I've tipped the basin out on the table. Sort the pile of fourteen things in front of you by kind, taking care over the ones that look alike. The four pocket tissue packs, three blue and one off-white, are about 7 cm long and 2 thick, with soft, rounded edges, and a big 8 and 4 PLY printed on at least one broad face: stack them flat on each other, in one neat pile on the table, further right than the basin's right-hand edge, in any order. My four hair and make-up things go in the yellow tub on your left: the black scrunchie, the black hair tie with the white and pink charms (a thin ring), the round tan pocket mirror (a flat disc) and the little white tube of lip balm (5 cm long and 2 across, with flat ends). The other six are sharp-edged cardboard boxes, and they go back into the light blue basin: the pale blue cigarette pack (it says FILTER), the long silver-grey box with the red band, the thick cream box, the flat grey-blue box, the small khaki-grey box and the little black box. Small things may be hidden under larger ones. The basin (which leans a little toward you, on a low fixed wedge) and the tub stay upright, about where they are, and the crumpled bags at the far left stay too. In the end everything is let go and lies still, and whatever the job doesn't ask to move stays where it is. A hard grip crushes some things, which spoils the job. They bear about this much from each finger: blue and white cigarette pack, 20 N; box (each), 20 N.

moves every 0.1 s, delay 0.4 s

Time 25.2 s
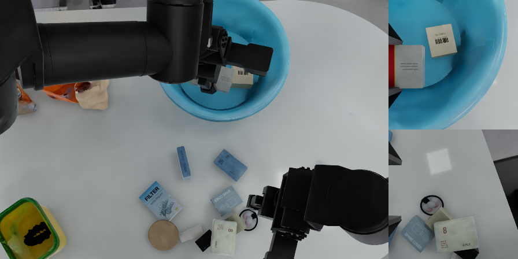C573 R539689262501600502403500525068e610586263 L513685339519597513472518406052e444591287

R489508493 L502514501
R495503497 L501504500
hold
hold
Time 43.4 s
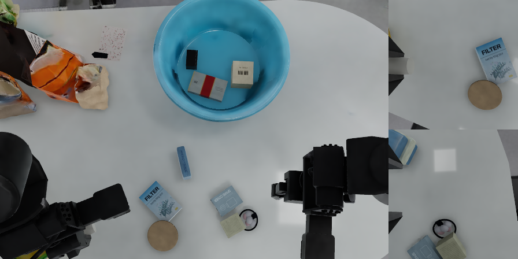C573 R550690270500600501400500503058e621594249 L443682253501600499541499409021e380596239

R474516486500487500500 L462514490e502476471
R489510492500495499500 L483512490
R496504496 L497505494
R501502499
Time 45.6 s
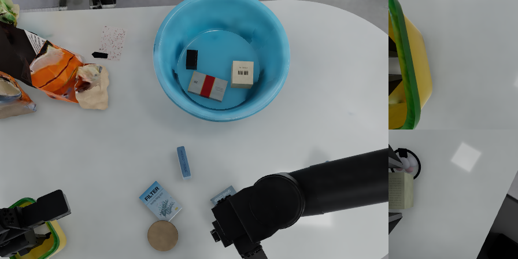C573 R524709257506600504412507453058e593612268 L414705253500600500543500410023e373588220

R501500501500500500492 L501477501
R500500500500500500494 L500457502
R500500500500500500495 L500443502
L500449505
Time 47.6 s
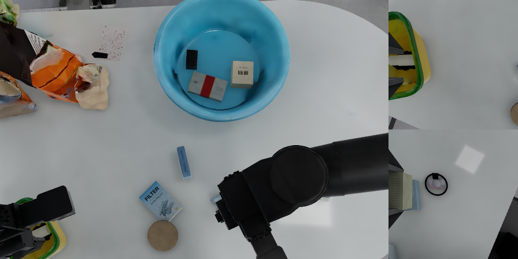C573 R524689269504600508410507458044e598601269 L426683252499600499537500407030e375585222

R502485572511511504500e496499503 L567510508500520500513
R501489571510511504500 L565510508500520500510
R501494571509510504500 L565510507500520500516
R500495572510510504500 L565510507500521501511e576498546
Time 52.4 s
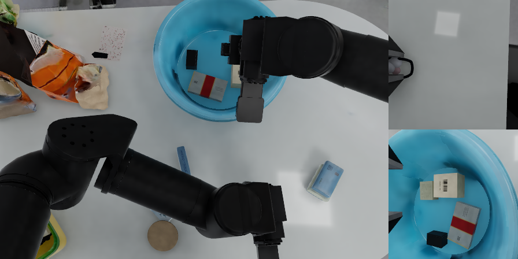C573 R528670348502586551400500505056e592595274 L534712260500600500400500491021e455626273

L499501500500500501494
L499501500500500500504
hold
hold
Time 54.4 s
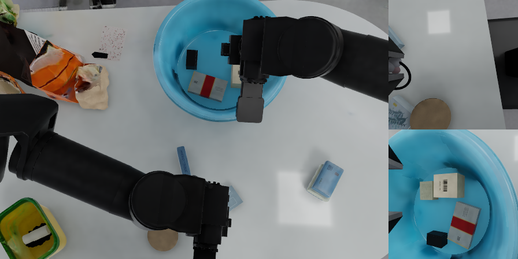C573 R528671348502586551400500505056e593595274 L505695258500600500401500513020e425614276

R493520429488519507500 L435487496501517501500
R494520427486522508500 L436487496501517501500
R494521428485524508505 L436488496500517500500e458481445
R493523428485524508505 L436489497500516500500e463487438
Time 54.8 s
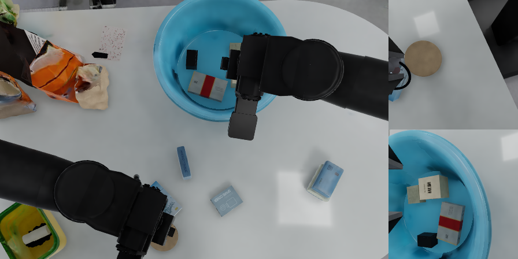C573 R528673335506589546402497518056e596599271 L479689256501600500407501538020e402600269

R493525428486524508507 L437490498501514500500
R494527428486523507500 L437490498502513500500
R494532431487521507500 L438491498502512500500
R493535435488518506500 L440492499502511500500
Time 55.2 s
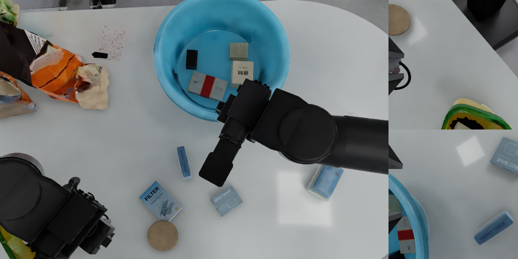C573 R525680308508596526414493551059e600611264 L452685254500600499421501561020e384590251

R495533453491512504500 L454495500502507500500
R496530472494508503500 L466498499501505501500
R499517489497504501500 L484499499e500495482
R499506496 L497499499
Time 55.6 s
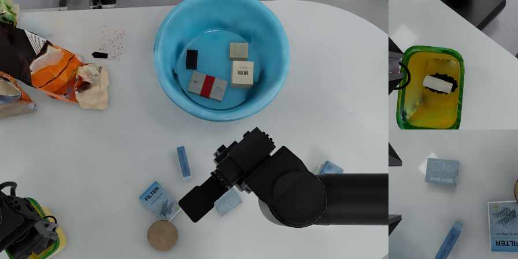C573 R523691282503600508436496577064e599624255 L426683252501600499434501576020e374588225

hold
L500499502
L500499502
L501499502
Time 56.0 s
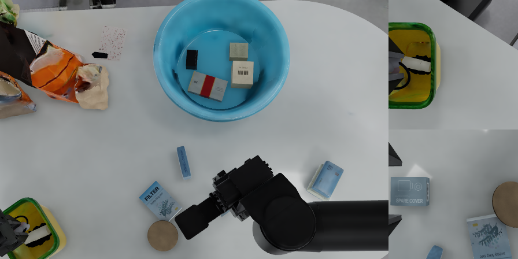C573 R521701271500600500444500583064e598631249 L414683252500600499439500579020e373588210

hold
hold
hold
hold
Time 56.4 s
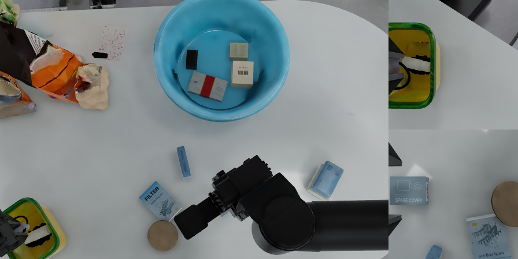C573 R521701271500600500444500583064e598631249 L414682252500600499439500579019e373587211

R499507499 L501508502
R498515497 L502517502
R498522496 L500528499
R499525496 L500534497499499500500
R501522497499500500495 L499529495
R501517497499500500495 L498521494
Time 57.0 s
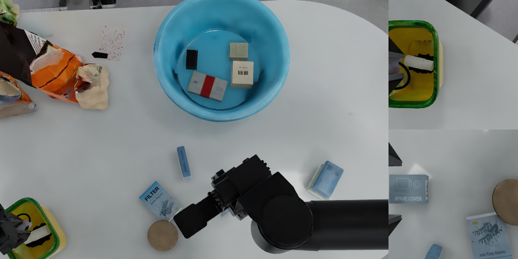C573 R521702272500600501444499583064e597632249 L415684254500600501440499580019e373587212

R500509499500500500492 L498511496499499500529
R500503499500500500492 L498504497499499500529
R500501499500500500492 L498501498499500501521
R500501499500500500492 L498500498499500501505
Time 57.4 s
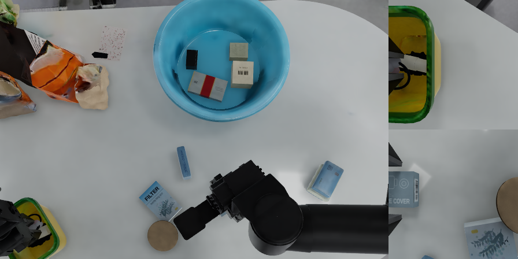C573 R520711271500600500444499583062e596634247 L416695254501600501439500579019e373589218

R500501499500500500492 L498493499
R500501499500500500492 L498486499
R500501499500500500493 L500473501
R500500499500500500495 L500464501
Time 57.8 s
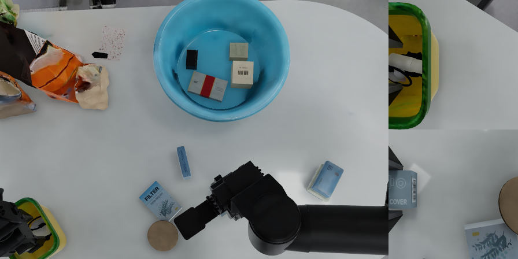C573 R520712271500600500444500583052e595635246 L416697253501600500439500579046e373589219

R500500499500500500495 L500468503
R500501499 L500476503e500491492
R500501499500500500506 L500488501e500492498
L498497500
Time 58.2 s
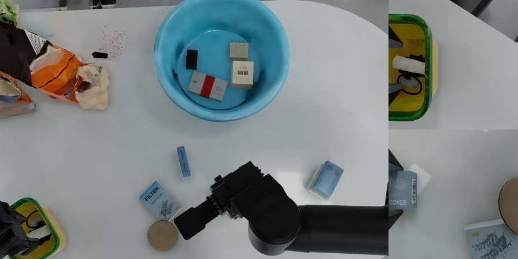C573 R520712271500600500444500583046e595635246 L415689252500600499439501579046e373588216

hold
hold
hold
R499489502
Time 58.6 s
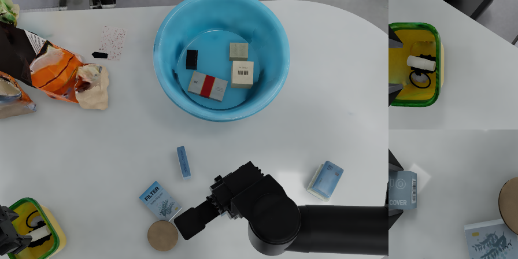C573 R520712271500600500444500583046e595635246 L415681253500600500439500579046e373586212

R499477505
R494462526503498500500
R492455543504498500500
R488451556506497501500 L510502500
R487453559506497501500 L521505500501499500500
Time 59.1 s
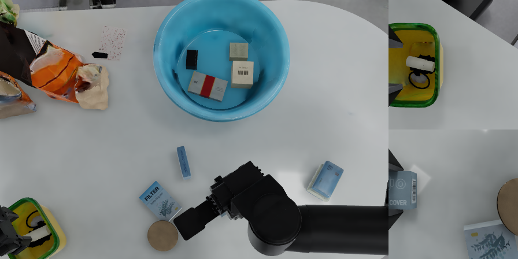C573 R520710271500600500444500583046e595634248 L415681253500600500439500579046e373586213

R488456562506497500500 L539509501502497501500
R488458563506497500500 L550512499501496502500
R488464566506497500500e484469529 L559515498501495503511
R488468568506497499500e480468528 L560517496501495503511
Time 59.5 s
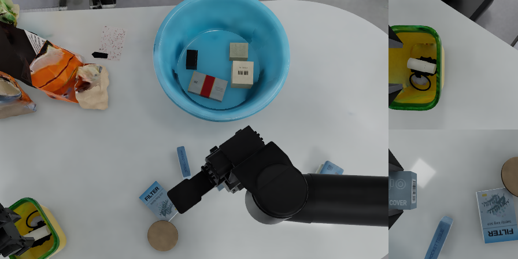C573 R517693286500600504441497581046e594627256 L418682253500600500438500579046e373586217

R489480571507497499500 L560518494500495503524e530537558
R488492571506497500500 L561518494501495503518e538544552
R494522556504498499500 L564519495501495502526
R496544543504499499500 L562519495501496502518
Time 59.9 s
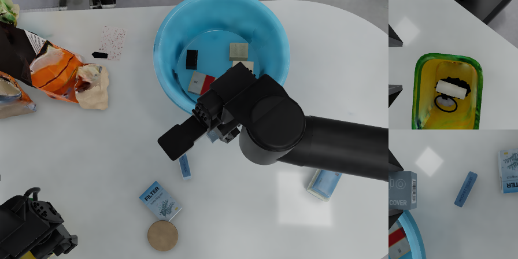C573 R513679311500599510437492577046e588617267 L439686254497600505432494573052e379592238

R501558522 L560519497502496502511
R502558511 L557519497501496502500
R503543506 L542518497500497501500
R502529503 L528516499501498501500
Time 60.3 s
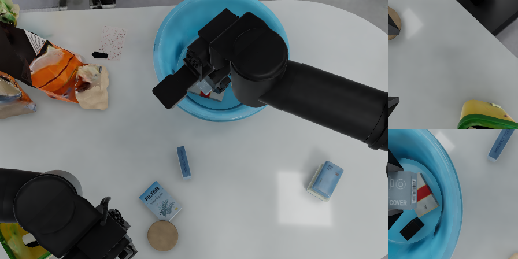C573 R509681337499598519433486573046e577612274 L463693252491599508427488567081e395607259

R501513503 L512509500
R500505500 L505503499
hold
hold
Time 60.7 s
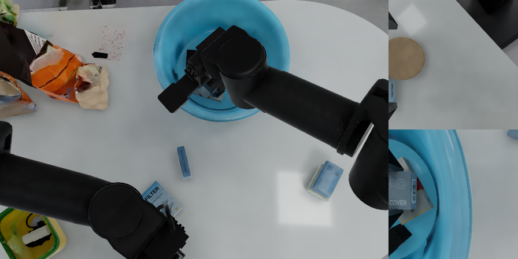C573 R510701342500598519433486573046e566617273 L483700251489599510423485563087e413620268

hold
R500500500500500500514 L500507501
R500499500500500500513 L499514502
R500490498500500500510 L497520501
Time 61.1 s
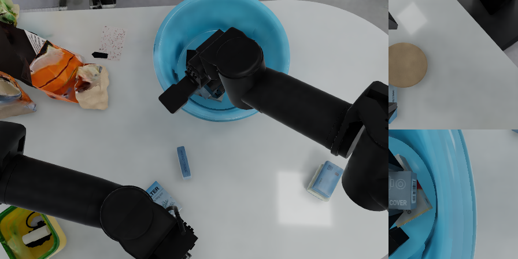C573 R510703342501598519433487573046e564618273 L485702251488599510423484562087e416622268

R500481496 L496523500
R501463495 L497520500499501500494
R501449493 L497516499499501500494
R499441493 L498508500500500500488
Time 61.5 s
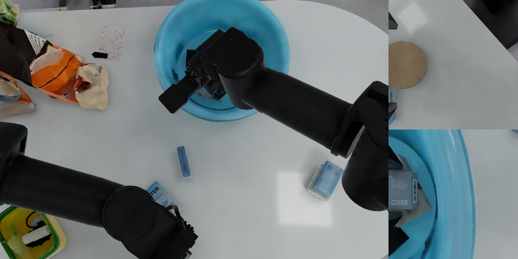C573 R510703342501598519433487573057e565617273 L485705252488599510423484562088e417623268

R499440493 L499503498499500501488
R500454495 L500500499499501500488
R500467497 L500500500500501500488
R501484498 L499500500500500500490
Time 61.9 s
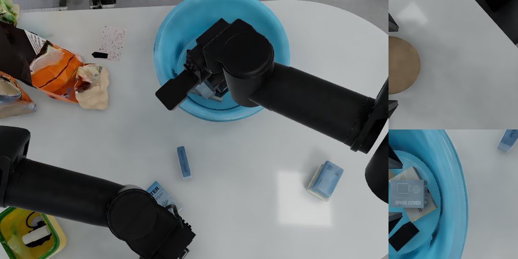C573 R510688338501598518433488573058e572614274 L484712252489599510423485562082e417624267

R500493501 L499500500500500500491
R501499501 L499500500500500500494
L500500500500500500494
L500500500500500500504
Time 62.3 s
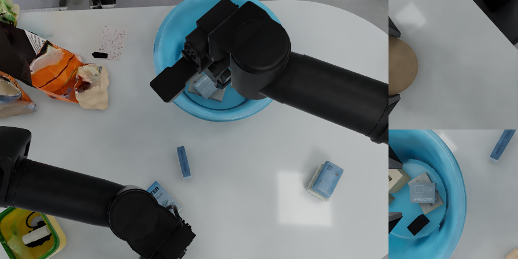C573 R509672336501598519433487573058e578609275 L484713252488599509423485563071e418624267

hold
hold
hold
hold
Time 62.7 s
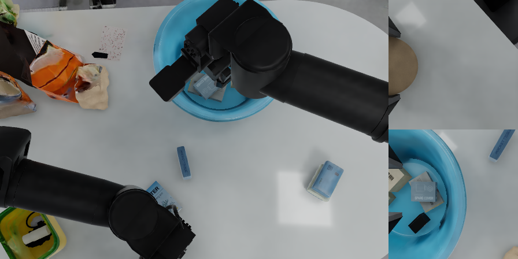C573 R509671336501598519433487573058e578608275 L484713252488599509423485562071e417624267

L497489499
L495478498500501499500
L476468499501503497500
L457463501501504495500
R496504488499502501500 L443463501502505494500
R492508476498505501500 L440464501502506494500
R483518454495510501506 L438466500502506494500
R478526440494514501506 L438467502502506493500
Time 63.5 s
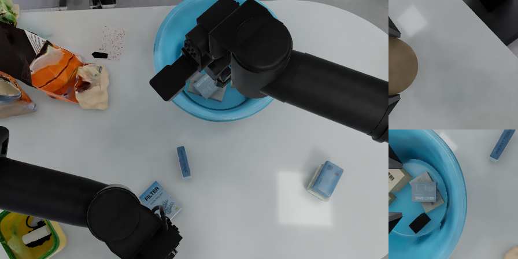C573 R510671336501598519433487573058e578608275 L477703251491599510425487565071e408618264

R472533430492516503524 L436469502502506493500
R473535430491518503521 L434471505503505494500
R475540435492517502524e473527486 L434477504503504495500
R476545440492516502513e472528482 L432482503503504495500e507458406
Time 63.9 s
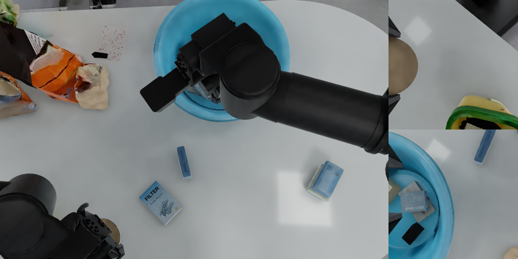C573 R506675325502599515444488582061e577613273 L453690251503599511431494572071e383599245

R485540460494511501508 L443495500502503497500e509464437
R492535476496506501500 L453507495500503499500e508471465
R497519490498503500500 L476509493
R498507494 L495505496
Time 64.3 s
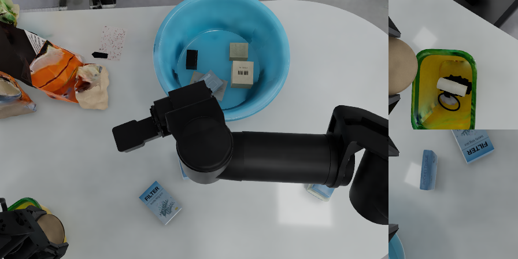C573 R496689301501600505468496595088e568624268 L430681254514598512436500577071e373584211

R498500499
hold
R498500499
R498500499
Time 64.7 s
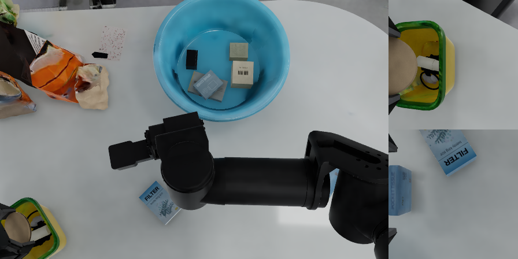C573 R493700293500600500477500597092e563631263 L416682254517598513439500579071e375575197

hold
hold
hold
R500508499 L499507500
R500515499 L499514500
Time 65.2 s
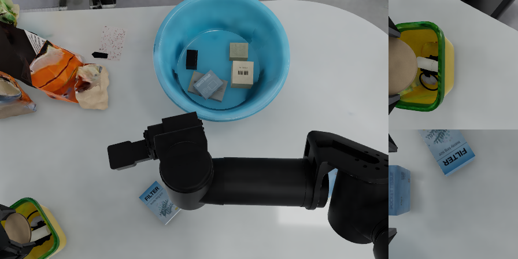C573 R493700293500600500476500597092e562632263 L416682254517598512439500579071e375575197

R501522499 L500523499
R500524499 L501528499
R500521499500500500494 L501525497
R500516498500500500494 L501518497
R500509499500500500488 L500509498500501500514
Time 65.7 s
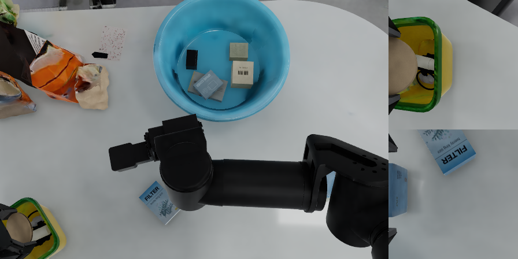C573 R493704293500600500476500597092e562633261 L416686254516598513438500579071e374577199

R500503499500500500488 L500502499500501500506
R499500500500500501488
R499500500500500501488
R500500500500500500488 L500486499
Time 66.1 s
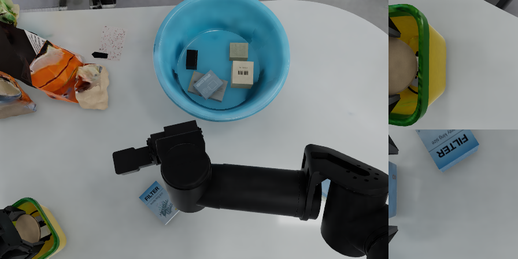C573 R493711292500600500476500597087e561636258 L416694254516598513439500579072e373580204

R501500500500500500489 L500474499
R501500500500500500492 L501466503e504481485
R501500500500500500494 L501465503e505480486
R501500500500500500494 L500479501
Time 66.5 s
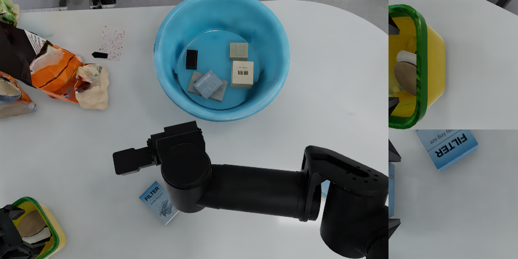C573 R492712292500600500476500597072e560636258 L416694253517598512439500579077e373579204

R500500500500500500494 L500493501
R500500501500500500504
R500500500
R504490500500501502500 L510500502499495500500
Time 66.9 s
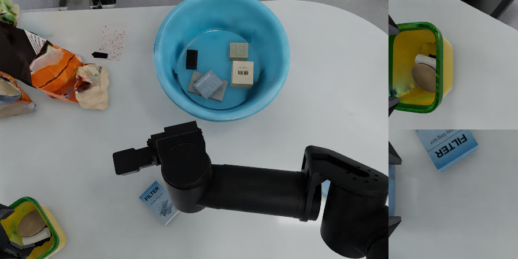C573 R492711292499600500476500597068e561636258 L416682254517598513439500579077e374574198

R508480500501502504500 L520501506498490500500
R529472500503506514500 L539503514498481499500
R547470498503509524500 L548505518497473500500
R563474495503513531500 L553507518495466500500e498529562
R561474493504514535500 L556508518494461500500e503529561
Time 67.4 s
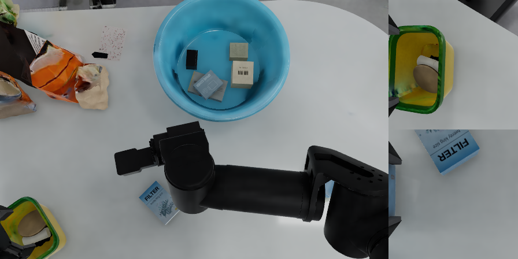C573 R494709292498600500477499597068e566637256 L418682253515598512434501575077e374575201

R565478493503516536500 L553510514492459501500e507531555
R566479495503517536500 L548512510492462500500
R566484496503516534500 L546512508494465500500
R546494497502511519500 L527508503496481500500
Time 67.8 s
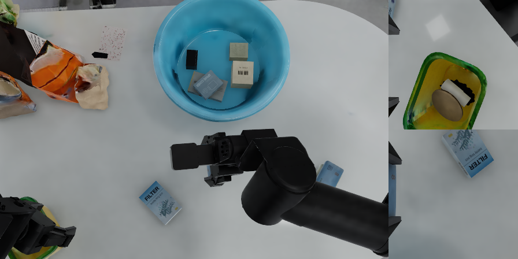C573 R511698291463592509492487599068e595638238 L436683259511598514411503545077e373586218

R545497496501511519500 L530508501496481499500
R527492497502507517500 L518505504498485500500
R548498497501510519500 L530509503496481499500
R555484497504513531500 L539513510495469500500
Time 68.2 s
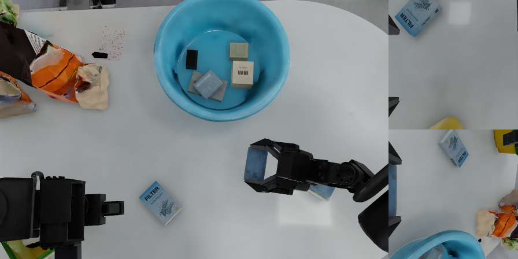C573 R533689289427563526519482597068e618629205 L454687264504599510400504494077e378598236

R572492496502515531500 L551520511495467499500
R570494495502514529500 L550526510495469499500
R554498498502511520500 L534526505496478499500e538542511
R537503499501507512500 L519524502497486499500e524529499
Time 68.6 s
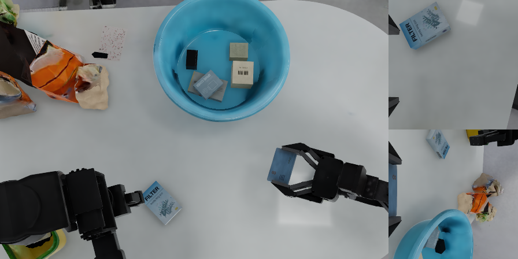C573 R548682287414535538535486592068e619626195 L464690267501600506407503464077e385607245

R518500502501503505500 L506515501498492500500
R506501503 L503505500
hold
hold
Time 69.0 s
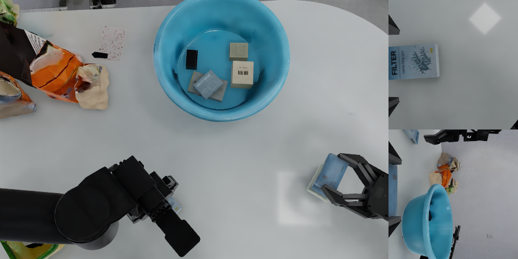C573 R572680284415502552552499585068e612632190 L481699270500600501427501432077e401624254

hold
R500507500500500500506 L502507502
R501515499 L502515502
R501524499 L501521501
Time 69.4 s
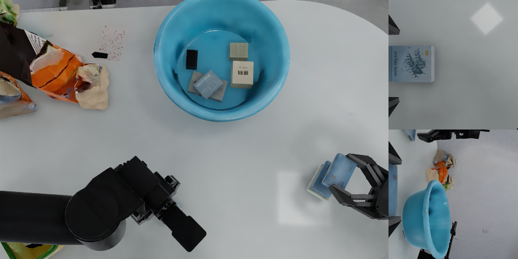C573 R575680284416500554554500584068e610634191 L482701270500600500430500428077e403627253

R500530499 L500523499
R500525501 L500520498500500501495
R500518502 L500517498500500501495
R500508502500501500518 L500509499500500500492
R499502501500501500518 L500503499499500500492
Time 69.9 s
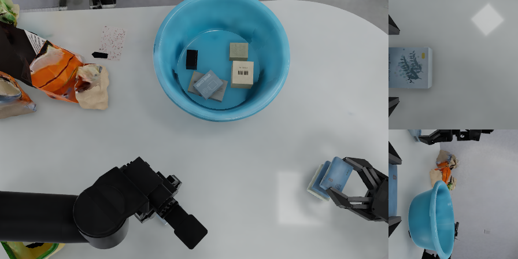C573 R576687283416500553553500584068e606638193 L482707271501600500430501428077e405629252

R500500500500500500514 L500501499500501500492
R499499500 L500500500500501500492
R505494497 L500500500500500500492
R510489494 L500500500500500500492
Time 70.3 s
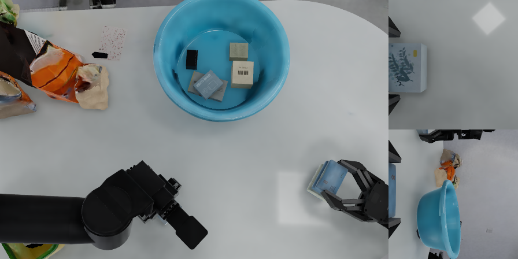C573 R576693284416500554554500584076e601643198 L482712270500600500431500428070e406631252

R519481488 L500500500500500500492
R524473485 L500500500500500500492
R522476486 L500500500500500500493
R516482488 L500500500500500500494
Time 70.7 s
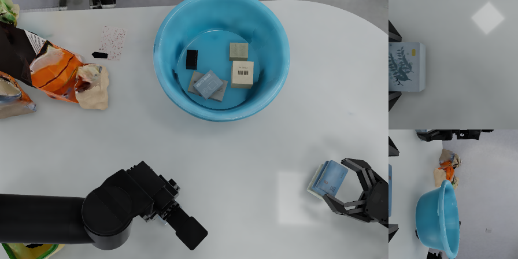C573 R577691283416500554554500584085e603641196 L483712270500600500430500428060e406631252

R507492493 L500500500500500500495
R502498497 L500500500500500500506
hold
hold
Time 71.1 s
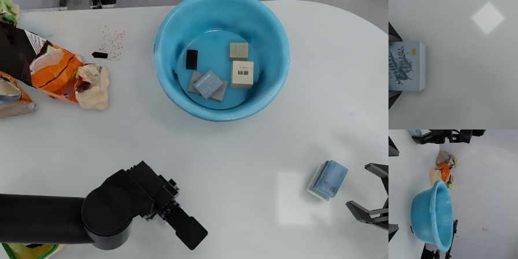C573 R585682278416500554554500584085e610635190 L482712270500600500430500428056e406631252

L500488500
L500476500
L507461518502500499500
L512453534503500499500
L519453551505500499500
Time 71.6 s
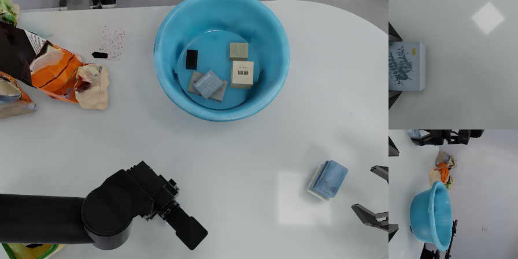C573 R586681277416500554554500584085e611633188 L482712270500600500430500428056e406630252

L523458556505500499500
L524463562506500499500
L523466564506499500500
L523472565506499500500
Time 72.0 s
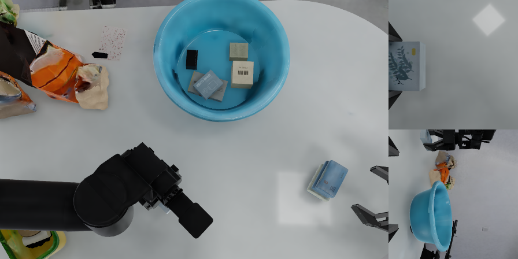C573 R586681277416500554554500584085e611633188 L485697278500600501430500428056e407626258

L524476566506500499500
L523483568506500499500e533481527
L523489569506499500500e538481526
L520507565505499501500
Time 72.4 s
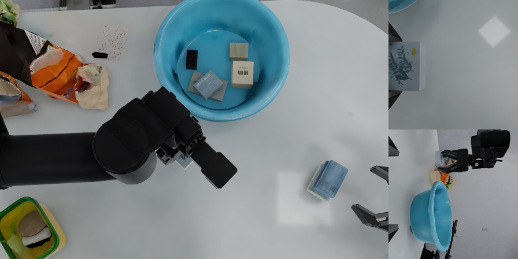C573 R586681277416500554554500584085e611633188 L495684301500600507430505429056e417621269

L519523560504499500500
L509539540
L503547523
L499542509
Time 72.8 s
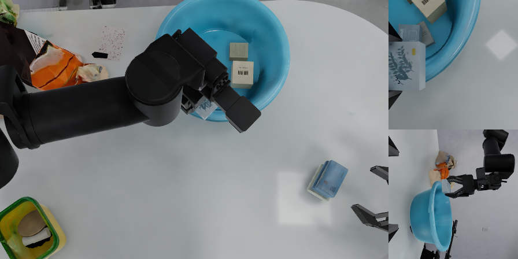C573 R586681277416500554554500584085e611633188 L506679327501599515430512429056e431615278

L499531503
L500514501
L500506498
hold
